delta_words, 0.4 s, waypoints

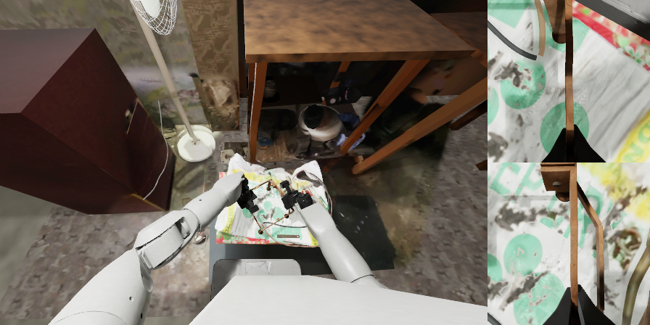R 221 940 321, -23 88 41, 88 1 48, 4. L 22 942 260, 22 88 -42, -88 -1 -48, 4. Base. Camera 1072, -1 86 51, 100 1 0

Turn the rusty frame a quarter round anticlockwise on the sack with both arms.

R left 2 up 17 near 6 tipnear 1 close 4 L left 2 up 18 near 6 tipnear 1 close 4
